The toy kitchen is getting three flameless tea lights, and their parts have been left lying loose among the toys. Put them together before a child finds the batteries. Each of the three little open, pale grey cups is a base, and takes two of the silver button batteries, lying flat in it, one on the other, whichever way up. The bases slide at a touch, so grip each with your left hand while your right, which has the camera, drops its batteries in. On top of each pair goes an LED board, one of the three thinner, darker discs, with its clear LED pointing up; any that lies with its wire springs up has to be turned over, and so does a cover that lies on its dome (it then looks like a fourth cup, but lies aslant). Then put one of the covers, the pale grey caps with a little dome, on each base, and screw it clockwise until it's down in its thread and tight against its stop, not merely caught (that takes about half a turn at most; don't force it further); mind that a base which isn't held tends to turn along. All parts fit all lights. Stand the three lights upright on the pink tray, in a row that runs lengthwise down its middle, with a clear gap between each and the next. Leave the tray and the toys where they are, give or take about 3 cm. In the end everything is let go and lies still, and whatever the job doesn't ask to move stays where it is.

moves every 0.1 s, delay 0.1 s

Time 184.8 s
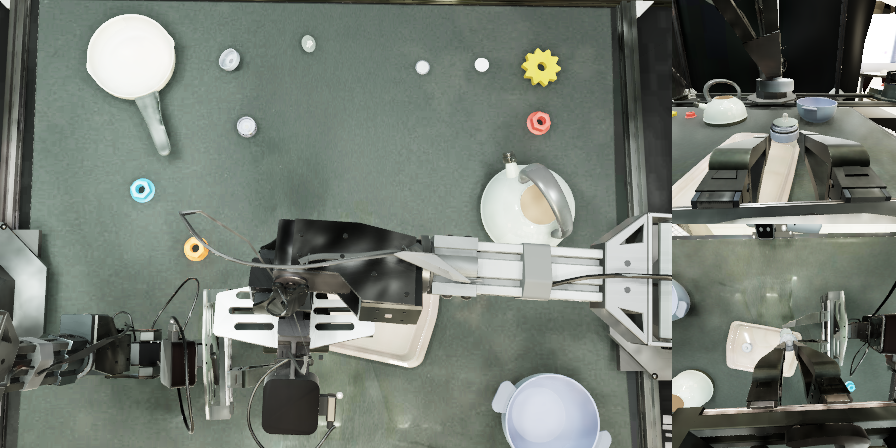C584 R498674237497592461400498501008 L500688235600492502498501600024

R501514495
R502511495
R502509495
R502507495
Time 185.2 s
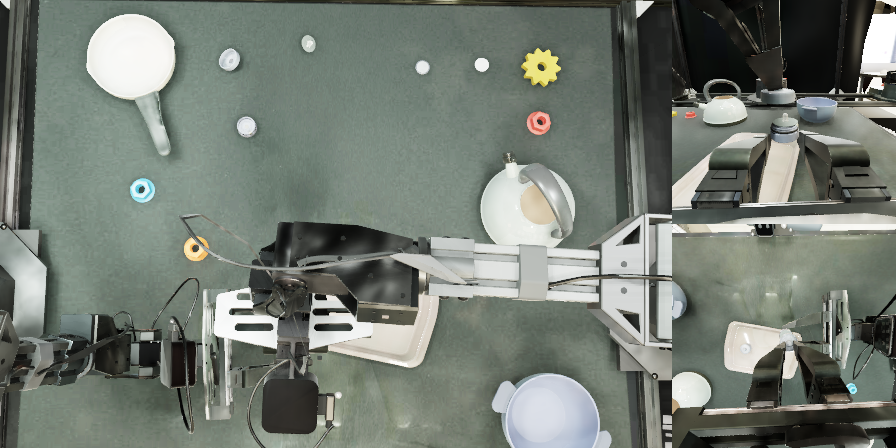C584 R497676237498592461400498501008 L500688235600492502498501600024

R502507495
R502507495
R502507496
R502505497
R501504498
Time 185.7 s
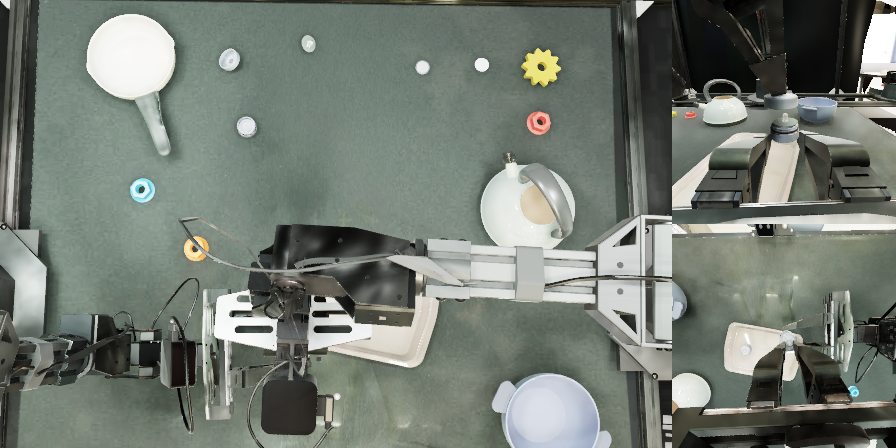C584 R497677236499592460400499500008 L500688235600492502498501600024

R501501498
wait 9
R500503501
R500506500
R500506500
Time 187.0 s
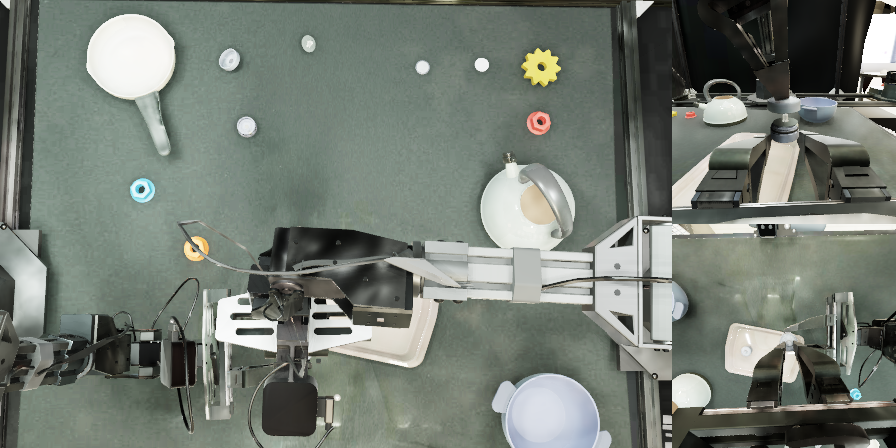C584 R498678236500592460400500500008 L500688235600492502498501600024

R500506500
R500508500
R500506500
R500507500
